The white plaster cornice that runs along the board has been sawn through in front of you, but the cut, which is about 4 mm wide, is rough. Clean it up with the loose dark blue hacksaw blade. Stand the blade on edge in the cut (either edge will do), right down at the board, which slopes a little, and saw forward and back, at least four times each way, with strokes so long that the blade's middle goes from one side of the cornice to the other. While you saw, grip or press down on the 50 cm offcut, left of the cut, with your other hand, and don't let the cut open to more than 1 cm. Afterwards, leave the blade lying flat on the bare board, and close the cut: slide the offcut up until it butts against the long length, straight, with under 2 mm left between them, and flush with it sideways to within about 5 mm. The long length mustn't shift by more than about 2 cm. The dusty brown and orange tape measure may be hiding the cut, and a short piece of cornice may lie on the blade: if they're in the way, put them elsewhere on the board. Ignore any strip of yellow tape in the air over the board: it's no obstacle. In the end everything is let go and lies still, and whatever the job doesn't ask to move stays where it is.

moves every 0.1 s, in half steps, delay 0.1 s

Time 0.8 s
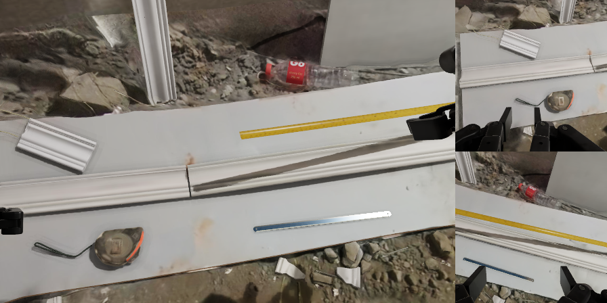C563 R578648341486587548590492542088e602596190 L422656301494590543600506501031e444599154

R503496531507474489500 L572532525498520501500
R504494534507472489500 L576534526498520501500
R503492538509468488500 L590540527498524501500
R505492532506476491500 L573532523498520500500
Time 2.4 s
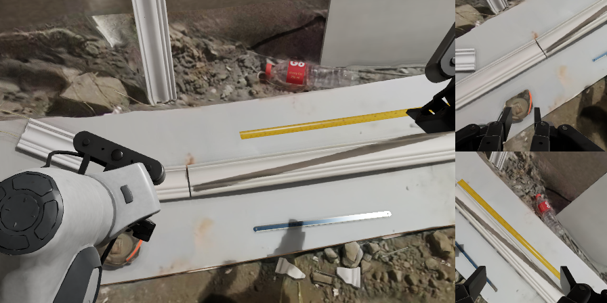C563 R577651353478585548555471578088e613589205 L461677310501594534592513462031e434581176

R504494534509476490500 L582530526494520499500
R504494536509474490500 L586532528494522499500
R505494540509470488500 L598536529494524501500
R504492534507476489500 L580530525496520499500
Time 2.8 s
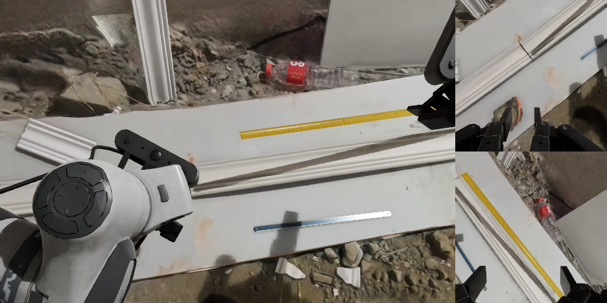C563 R577651357476585547544466583088e615587209 L471682312503595531587513453031e435577186

R506494536509476490500 L582532526494520501500
R505494538509474488500 L584534526494522501500
R505494540509470488500 L594538528495526503500
R504494534509476490500 L576530526498520501500
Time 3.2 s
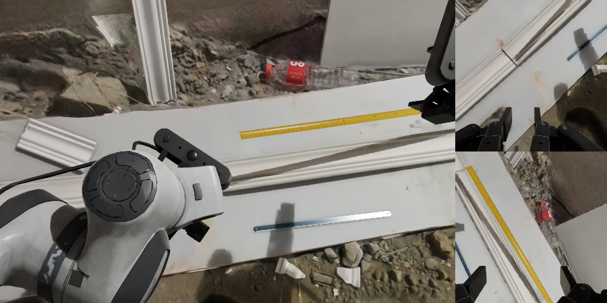C563 R576652360474585546532462587088e618586213 L481687314504596527582512444031e438574197

R506494536509474490500 L580532527495522503500
R506494536509472488500 L581534529495522503500
R505494540509470488500 L591538532495526503500
R504492534509478490500 L576530526498520501500
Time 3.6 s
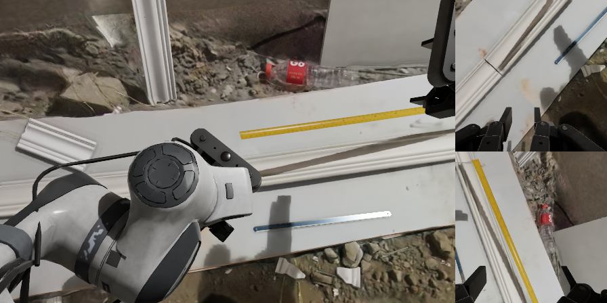C563 R576652363472585545519459589088e620585217 L491693316505597524576512436031e441573208

R506494536509476490500 L580534527498520501500
R506494536509474488500 L582536527497522503500
R505496540511470488500 L594540530495524503500
R506494534509476490500 L576530526496518501500
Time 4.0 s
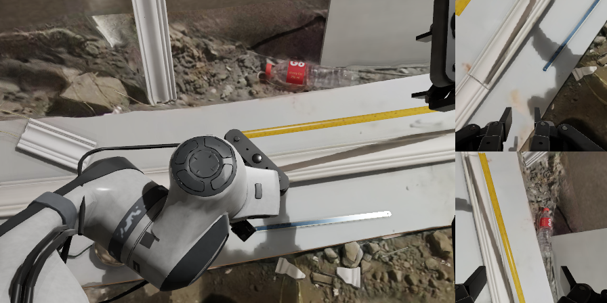C563 R576653366471585544506456589088e621584221 L501698318505598521568512428031e444573219

R506494536509476490500 L580534527496516501500
R505494538509474488500 L582536527495518503500
R505494540509470488500 L594540528495522503500
R506494534509476490500 L577530520496516501500
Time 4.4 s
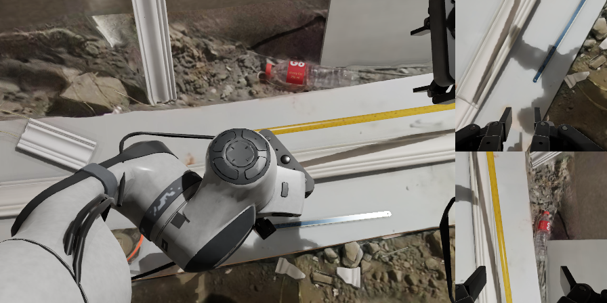C563 R576653369469585543493453588088e623584226 L511703321506598518560511421031e446575230

R506496534509476490500 L579534521495516503500
R506496534509472488500 L579536523495518505500
R505496538509470488500 L589538525494520507500
R505494532507476489500 L572530519495514505500
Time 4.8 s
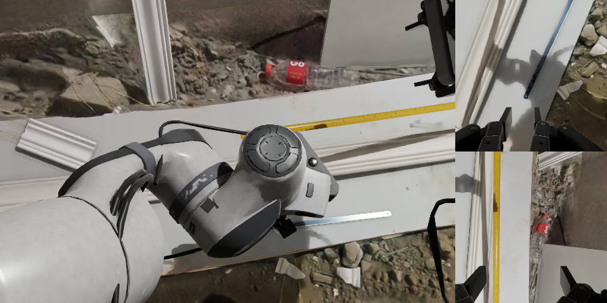C563 R576654373468585542479451584088e624583230 L521708323506599515552510415031e450578241

R507494532507476489500 L575532520492514506500
R507496532507474487500 L577534522492516506500
R508498535508470485500 L586538526492520508500
R508496529505476489500 L569530522495516505500
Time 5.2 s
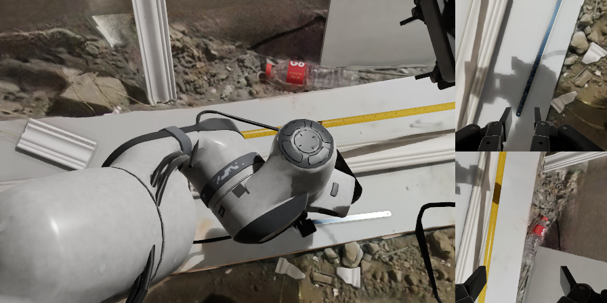C563 R576654376467585541467449579088e625583235 L531714325506599511544508411031e454584251

R508496529505474489500 L573534523494520507500
R508496529505472489500 L574536526494522507500
R507496532507470487500 L584538528494526509500
R508496527505478489500 L568528524496520507500
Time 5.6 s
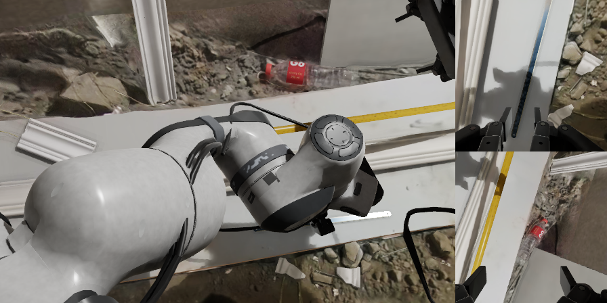C563 R576655380466585539455449573088e626583239 L541719327505600508536505407031e459590259

R507496524504480491500 L570532525496520507500
R508496520504482491500 L567532528496520507500
R508496518504484493500 L565530528496520507500
R508496516502486492500 L561528529497518505500
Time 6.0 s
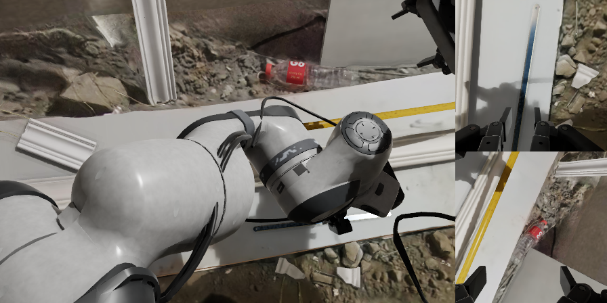C563 R576655382466586538447449567088e627583242 L551724328503600504527503404031e464598265

R507494514501488494500 L545522525499514506500
R507494512501492496500 L538518523499512506500
R506492510500494498500 L530512521501512506500
R506494508 L528508519501510506500
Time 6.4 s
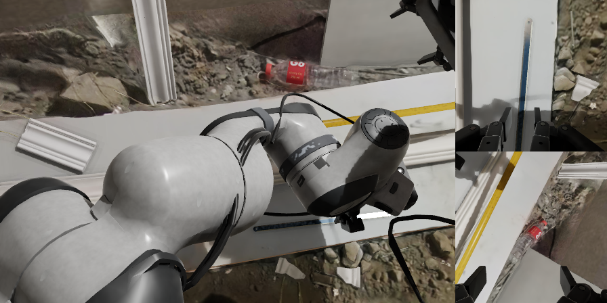C563 R576655383466586538443449564088e627583244 L558728330503600502521501402031e468605269

R507494506 L525506518501510506500
R507494506 L523506516501508506500
R507494506 L521506517501508506500
R507494506 L519506517503508505500
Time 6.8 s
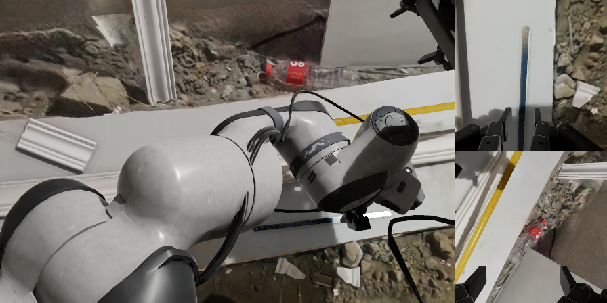C563 R576655384466586538442449564088e627583244 L561729331502600500517500402031e471609271

R507492506 L517504516503508505500
R505494505 L511502513503506505500
R503494503 L505498512503506505500
L502496511503504505500
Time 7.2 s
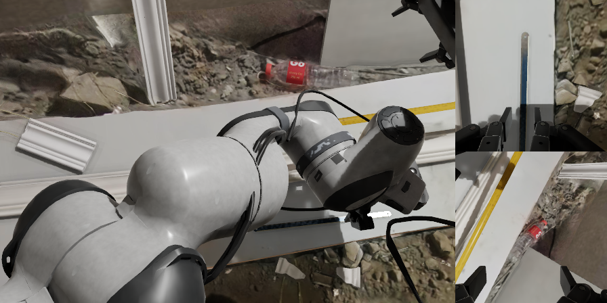C563 R576655384466586537442449564088e627583245 L564731331502600500515500401031e472611272

L500494510503504505500
L498494510503504505500
L498494508503504505500
L498494508503504507500
L498494508503502507500
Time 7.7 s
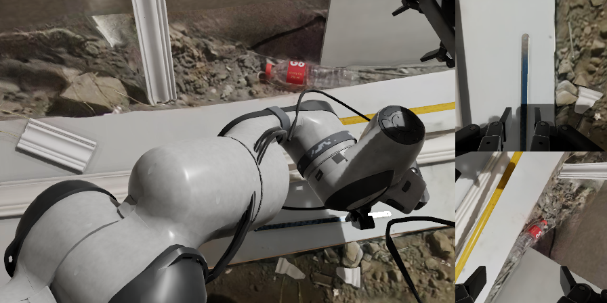C563 R577655384466586537441450563088e627583245 L564731332502600500515500401031e473612272

L498494508503502505500
L498494508
L498494508
L498494508
L498494508
L498494508
L498494508
L499496506
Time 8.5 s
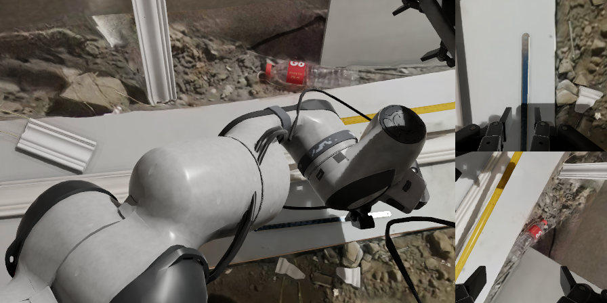C563 R577655384466586537441450563088e627583245 L564731332502600500515500401031e473612272

L499496504
hold
hold
hold
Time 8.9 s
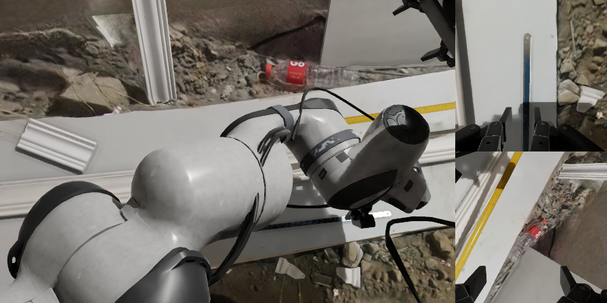C563 R577654384466586537441449563088e628584245 L564730333501600501514501401031e474612272

hold
hold
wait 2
L501522496500502500495
L501542496500504500495
